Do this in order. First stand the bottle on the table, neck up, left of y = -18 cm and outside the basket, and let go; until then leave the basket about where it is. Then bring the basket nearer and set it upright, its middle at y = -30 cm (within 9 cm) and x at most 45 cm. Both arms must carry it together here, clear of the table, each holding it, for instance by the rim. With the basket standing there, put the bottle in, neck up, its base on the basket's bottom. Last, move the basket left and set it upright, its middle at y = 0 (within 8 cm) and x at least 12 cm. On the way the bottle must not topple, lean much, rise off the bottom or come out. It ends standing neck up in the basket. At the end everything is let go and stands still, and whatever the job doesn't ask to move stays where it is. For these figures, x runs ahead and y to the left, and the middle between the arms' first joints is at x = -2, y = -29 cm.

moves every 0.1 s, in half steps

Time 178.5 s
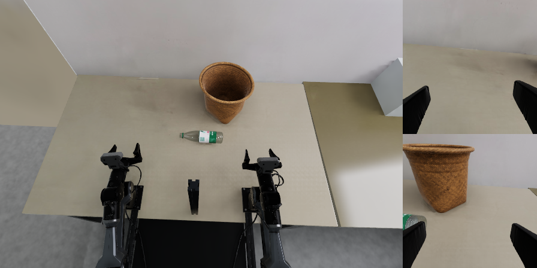C562 R568717346499524597600498502100 L422715351501520598599485502100

R492490503491494493500
R483482506483488487500
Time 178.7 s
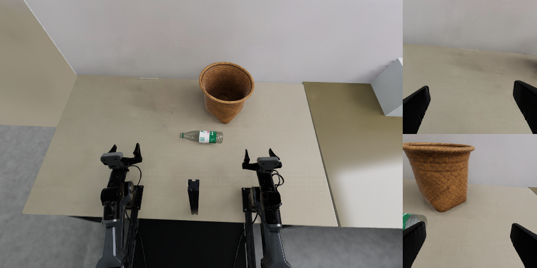C562 R568716346498527596600498503100 L422715351501520598599485502100

R468466518470476475500
R458458530461466463500
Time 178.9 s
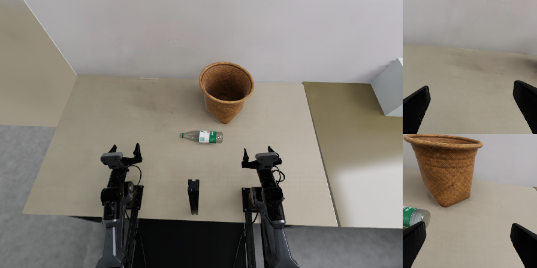C562 R565714348493536593599492510100 L422715351501520598599485502100

R445460547455458457500
R438466558453454453500
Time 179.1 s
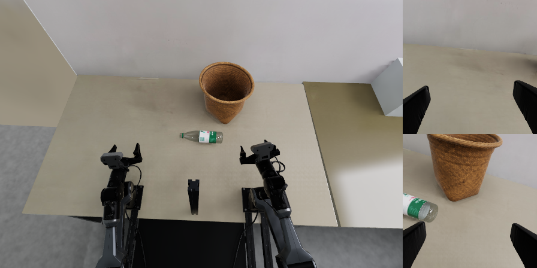C562 R560710352487549586596483524100 L422715351501520598599485502100

R429480570456450448500
R421490575458446447500
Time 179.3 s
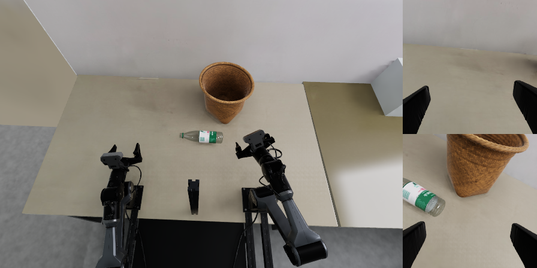C562 R554708358483561577588475540100 L422715351501520598599485502100

R410512581460444446500
R403528584460442446500
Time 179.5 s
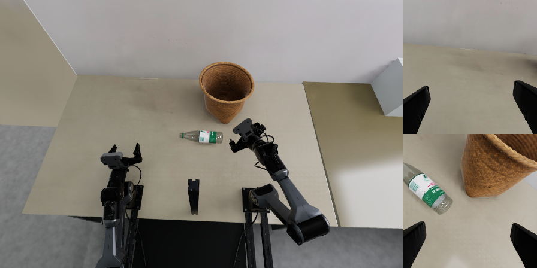C562 R546708365481573566577469556100 L422715351501520598599485502100

R395552580460442448500
R391570575462442448500
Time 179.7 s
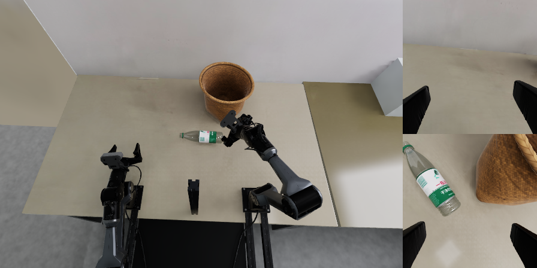C562 R537714372482583553562468572100 L422715351501520598599485502100

R390590561463442450500
R393596551466444453500
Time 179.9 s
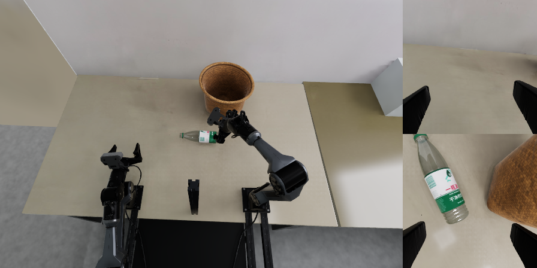C562 R527721377486590540545469584100 L422715351501520598599485502100

R402602535470448458500
R413604525473450461500
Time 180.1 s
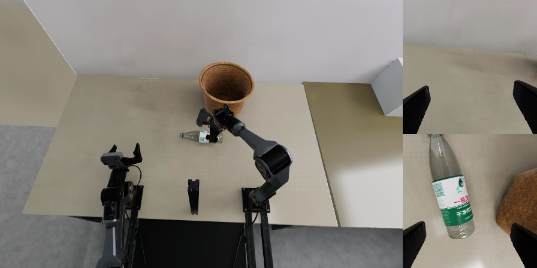C562 R518730380491595530529473592100 L422715351501520598599485502100

R436586512480460469500
R453568506485470476500
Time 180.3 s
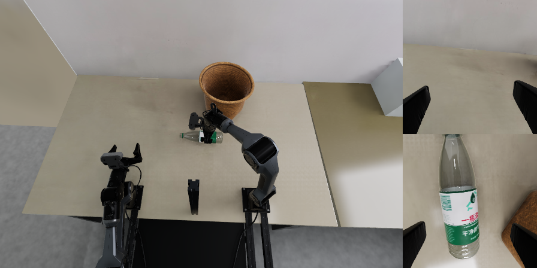C562 R512738381496597524516477596100 L422715351501520598599485502100

R478538504493482486500
R492516503497490492500
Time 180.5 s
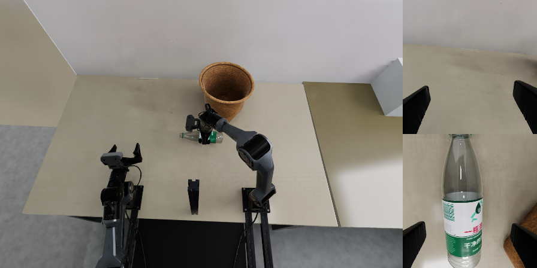C562 R510741381498598521512479597100 L422715351501520598599485502100

R501502502499496496500
hold
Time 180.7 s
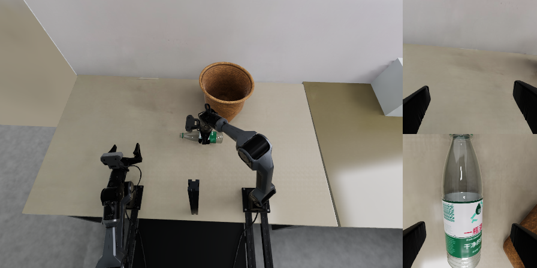C562 R510741381498598521511479597100 L422715351501520598599485502100

R503500501
R504502501
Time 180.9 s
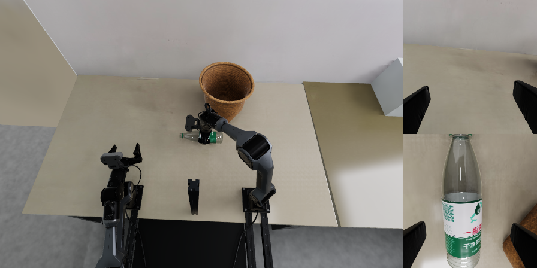C562 R510741381498598521511479597100 L422715351501520598599485502100

R504502501
hold
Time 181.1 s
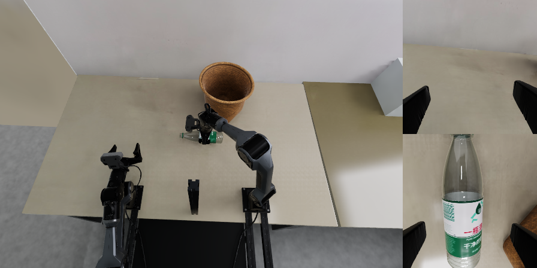C562 R510741381498598521510480597100 L422715351501520598599485502100

hold
hold
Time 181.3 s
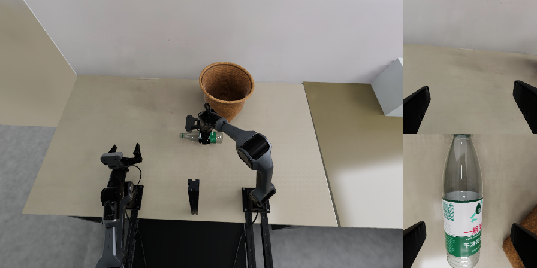C562 R510741381499598521510480597100 L422715351501520598599485502100

hold
R496522501495498493500
R494542500490498489500
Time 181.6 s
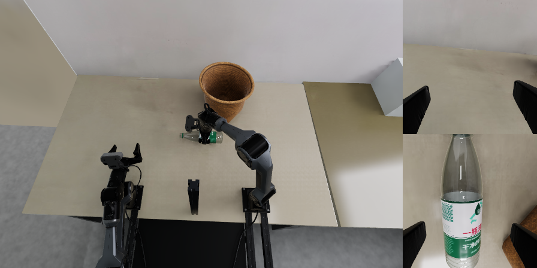C562 R510743382500598520509480598100 L422715351501520598599485502100

R489568500484498485494
R487582498481498481494
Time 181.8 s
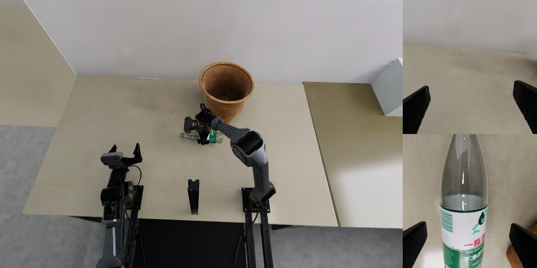C562 R509749382504599515508485599096 L422715351501520598599485502100

R487576500485500486488
R489564500488500490488
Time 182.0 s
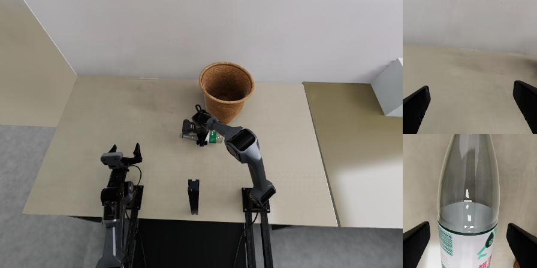C562 R508756382509599510506489599088 L422715351501520598599485502100

R494536500494502496488
R496514499497502499488
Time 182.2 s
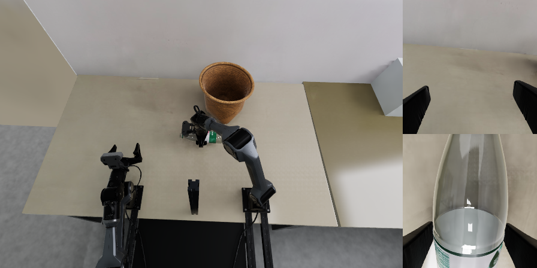C562 R508759382510599509506491599079 L422715351501520598599485502100

R497500497500502500488
R496498499500500500488
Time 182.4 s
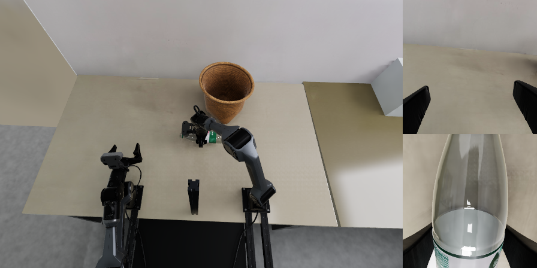C562 R508759382510599509506491599070 L422715351501520598599485502100

R497498497500500500488
R497498497500502500488
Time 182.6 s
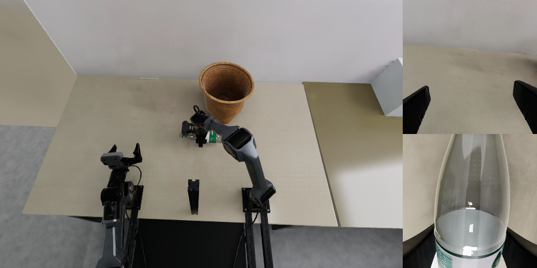C562 R508759382510599509506491599065 L422715351501520598599485502100

R499500496500502500488
R499500498500502500488
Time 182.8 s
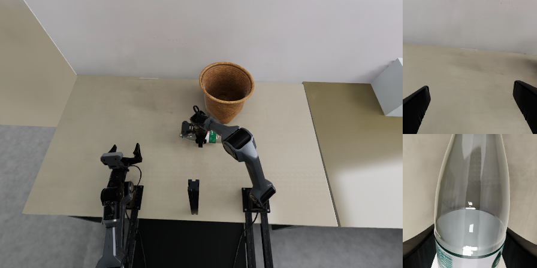C562 R508759382510599509506491599064 L422715351501520598599485502100

R500500500500500500494
R502500499500500500494
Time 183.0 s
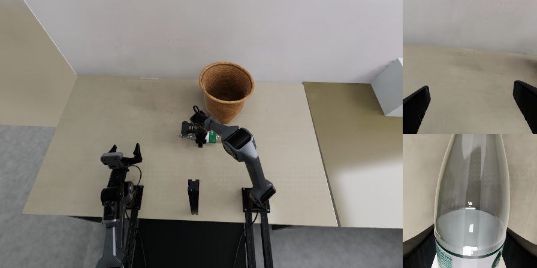C562 R508759382510599509506491599064 L422715351501520598599485502100

R500476500507506508494
R498454501515510518504
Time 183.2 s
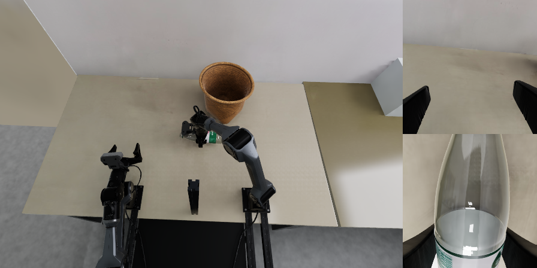C562 R508758381510599509508490599064 L422715351501520598599485502100

R492424503527520533500
R486404507538526546500
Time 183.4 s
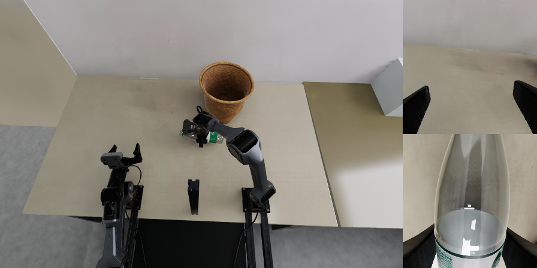C562 R508752381503599516513483598064 L422715351501520598599485502100

R467402508542528557500
R450408507542524564500
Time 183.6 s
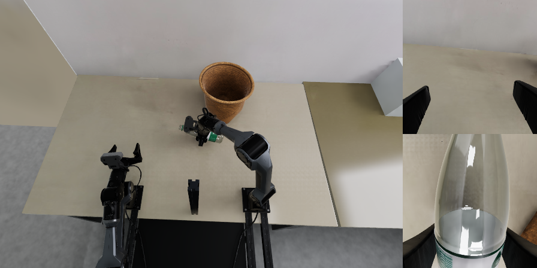C562 R506744382490595528523475594064 L422715351501520598599485502100

R420426503539518569500
R399440498536512572500
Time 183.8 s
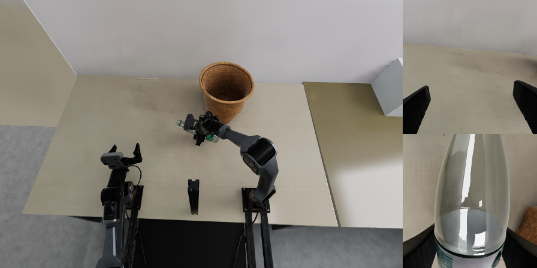C562 R500739382476589539532469590064 L422715351501520598599485502100

R381452494533508575500
R372454493530506577500
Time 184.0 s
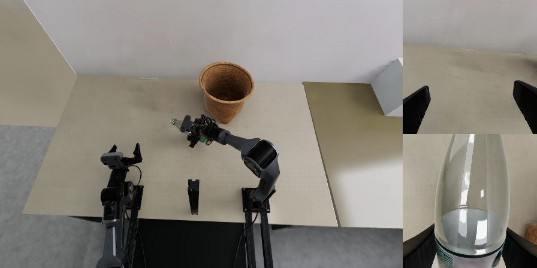C562 R490736381460579547539469587064 L422715351501520598599485502100

R370454493526504578500
R373454495522504579500
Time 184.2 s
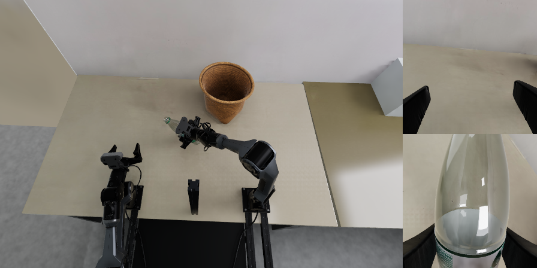C562 R479733380445565552547472584064 L422715351501520598599485502100

R376460493518500581500
R378460491516498581500
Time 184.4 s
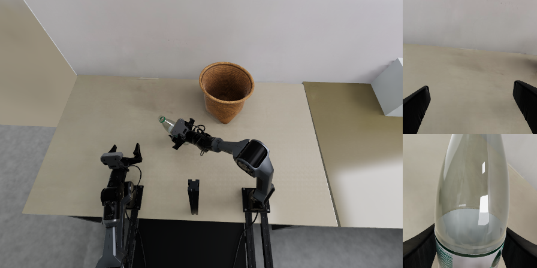C562 R469731379433550555551478583064 L422715351501520598599485502100

R380458490514496580500
R381456489512494581500
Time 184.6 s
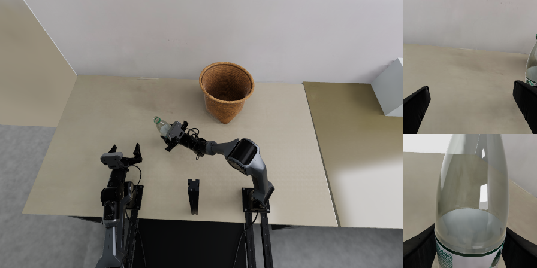C562 R459730377423534554553486584064 L422715351501520598599485502100

R402470495510494571500
R423488498507496561500
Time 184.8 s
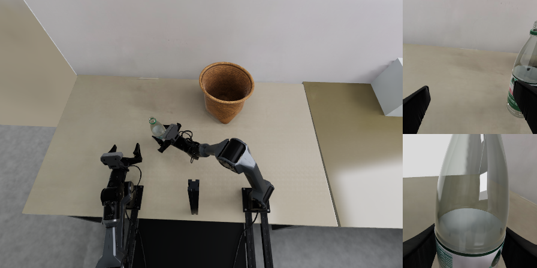C562 R450730376417519553553494585064 L422715351501520598599485502100

R456510503505498538500
R481522507504502522500
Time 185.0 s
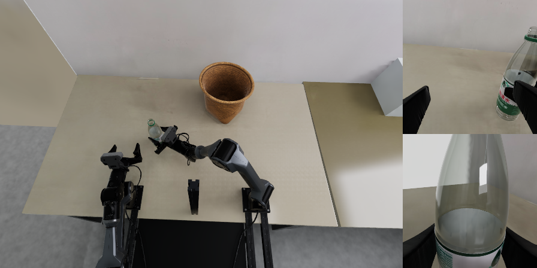C562 R446733376415511552552499585064 L422715351501520598599485502100

R497520510503504514500
R501516508504504511500
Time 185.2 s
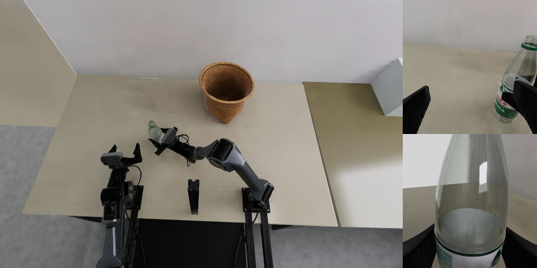C562 R446736376415510552552499585064 L422715351501520598599485502100

R501502508503502509500
R500498506502502506500
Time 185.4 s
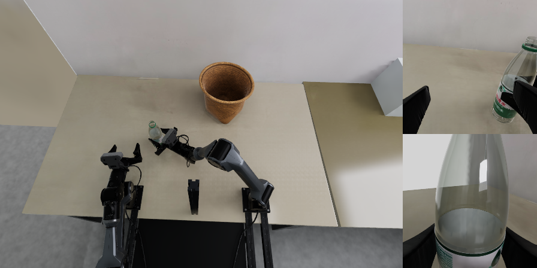C562 R446736376415508552552500585064 L422715351501520598599485502100

R502498506
R503498508
R502498506
R502496506
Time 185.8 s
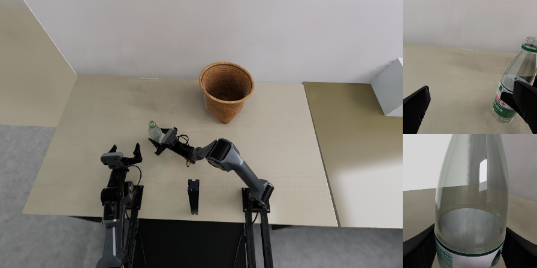C562 R446736376415507552552500585064 L422715351501520598599485502100

R504496505
R504498505
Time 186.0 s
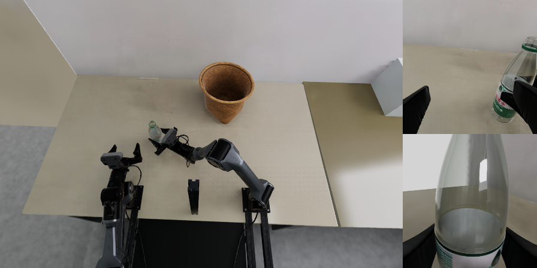C562 R446736376415507552553500585064 L422715351501520598599485502100

R504498505
R501498504
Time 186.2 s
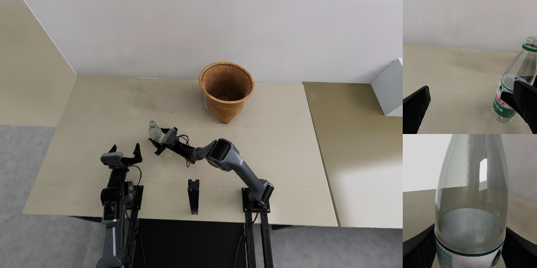C562 R446736376415507553553500585064 L422715351501520598599485502100

hold
hold
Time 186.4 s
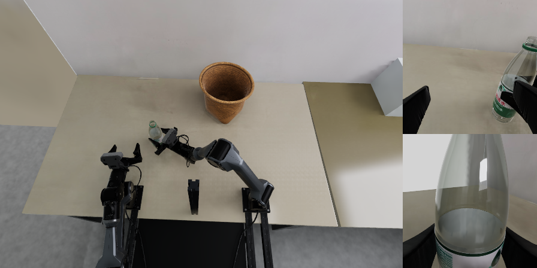C562 R446736377415507553553500585064 L422715351501520598599485502100

hold
hold
R501498502501500502536
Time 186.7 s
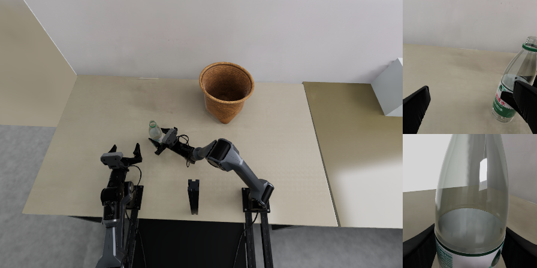C562 R446736377415507553553500585070 L422715351501520598599485502100

R501498502501500502536
R500498500501500502523
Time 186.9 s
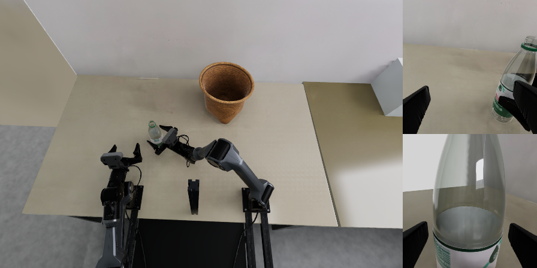C562 R446736377415507553553500585096 L422715351501520598599485502100

R500496500500500500505
R500496500
